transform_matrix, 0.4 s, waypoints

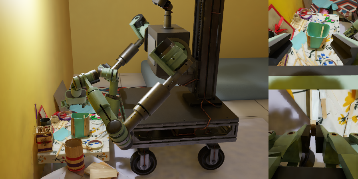R 367 -27 38, 11 -10 -99, 75 -64 15, 8. L 549 101 227, 9 -75 -65, -99 -12 -1, 68. Base. Head 0 58. Camera 437 1645 876, -12 -93 -34, -99 13 0
right matrix: 0.652 0.749 0.112 0.367 0.758 -0.644 -0.103 -0.027 -0.005 0.152 -0.988 0.038; gripper: 0.008
left matrix: 0.069 -0.993 0.094 0.549 -0.646 -0.116 -0.754 0.101 0.760 -0.009 -0.650 0.227; gripper: 0.068
base: 0.000 0.000 0.000
head: 0.000 1.011

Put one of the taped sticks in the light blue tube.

right matrix: 0.867 0.471 -0.160 0.376 0.476 -0.879 -0.011 -0.003 -0.146 -0.067 -0.987 0.113; gripper: 0.004
left matrix: 0.067 -0.993 0.094 0.549 -0.646 -0.115 -0.755 0.101 0.760 -0.010 -0.649 0.227; gripper: 0.070
